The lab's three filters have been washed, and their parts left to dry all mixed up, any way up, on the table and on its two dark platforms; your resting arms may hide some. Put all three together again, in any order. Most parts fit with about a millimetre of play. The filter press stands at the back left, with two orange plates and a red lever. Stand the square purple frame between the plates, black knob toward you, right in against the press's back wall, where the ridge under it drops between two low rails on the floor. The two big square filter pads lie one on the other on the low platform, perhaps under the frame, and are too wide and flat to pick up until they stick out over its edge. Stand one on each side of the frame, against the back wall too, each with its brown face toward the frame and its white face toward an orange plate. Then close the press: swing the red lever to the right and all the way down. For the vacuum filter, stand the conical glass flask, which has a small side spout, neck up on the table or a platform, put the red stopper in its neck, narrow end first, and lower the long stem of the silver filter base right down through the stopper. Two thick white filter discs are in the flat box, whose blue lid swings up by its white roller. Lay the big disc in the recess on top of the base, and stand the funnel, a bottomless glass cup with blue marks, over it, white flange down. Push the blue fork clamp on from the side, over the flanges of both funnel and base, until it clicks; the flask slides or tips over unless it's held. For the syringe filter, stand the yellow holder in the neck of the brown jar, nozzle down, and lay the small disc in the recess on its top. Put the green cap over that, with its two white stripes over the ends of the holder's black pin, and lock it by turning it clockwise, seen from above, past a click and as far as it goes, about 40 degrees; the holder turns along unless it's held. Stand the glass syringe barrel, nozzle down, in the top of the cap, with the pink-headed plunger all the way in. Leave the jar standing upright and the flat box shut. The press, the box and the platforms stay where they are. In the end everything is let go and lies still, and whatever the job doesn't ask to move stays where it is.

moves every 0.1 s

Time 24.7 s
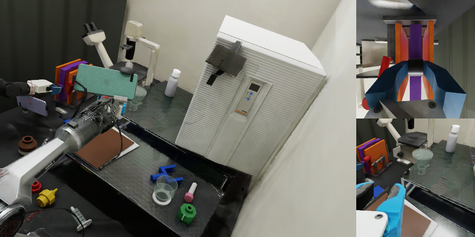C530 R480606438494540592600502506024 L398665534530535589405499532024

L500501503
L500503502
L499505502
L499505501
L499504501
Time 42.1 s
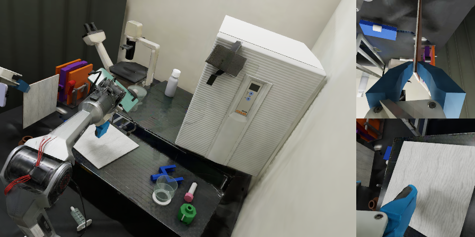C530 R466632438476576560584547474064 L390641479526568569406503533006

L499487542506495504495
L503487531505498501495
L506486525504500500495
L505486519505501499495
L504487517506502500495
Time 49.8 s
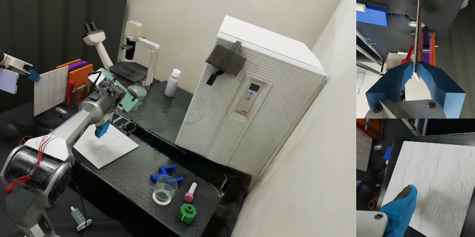C530 R466632438476576560584547474064 L392638496532565569408504539006

L506495513
L506495513
L505495510
L504495508
L503495506
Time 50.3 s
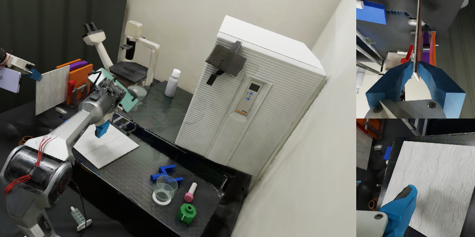C530 R466632438476576560584547474064 L392638498532565569408504539006

L503495506
L503495506
L503496506
L502496504
L502498503
hold
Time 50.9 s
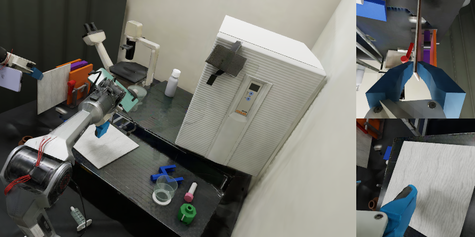C530 R466632438476576560584547474064 L393637500533564569408505539006

hold
hold
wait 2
L501499506
L503499512
L505498518500499500495
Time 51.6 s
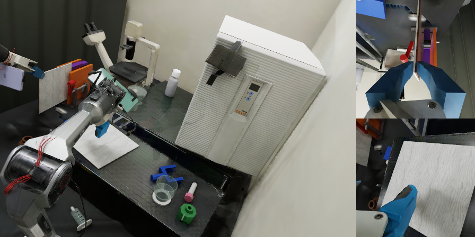C530 R466632438476576560584547474064 L394636502533564569408505538006

L506499521
L508499526
L509500531
L511500533
L511501533
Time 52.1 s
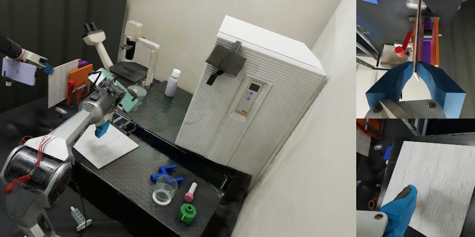C530 R466632438476576560584547474064 L398636516533563570408506538006

L511502532
L510502531499500501495
L510502530
L509502529
L505502518
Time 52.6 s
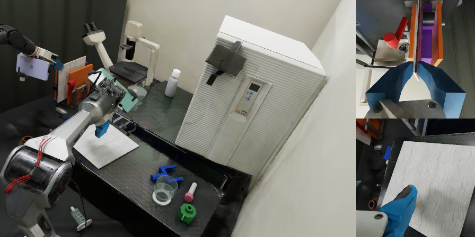C530 R466632438476576560584547474064 L403636531532563571407505537006

L504506511
L503510508
L504512509
L503512509
L502508507
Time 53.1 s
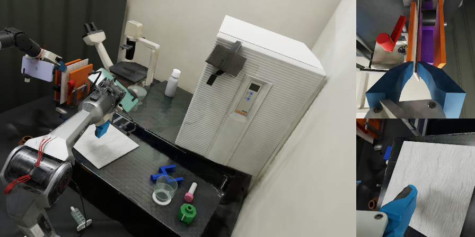C530 R466632438476576560584547474064 L404641536531565570407505537006

L502503506
L502499506
L502497504
L502499504
L502501504
